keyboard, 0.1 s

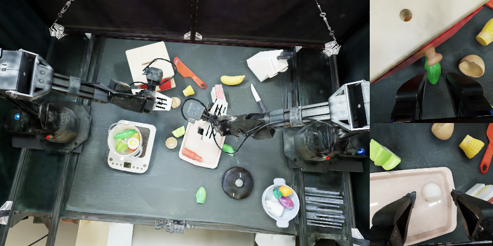R 75 816 244, -36 86 36, 37 -22 90, 62. L -107 827 327, 13 89 44, 97 -2 -25, 25. Camera 854, 0 96 27, 100 0 0

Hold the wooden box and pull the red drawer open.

L> f2 x2
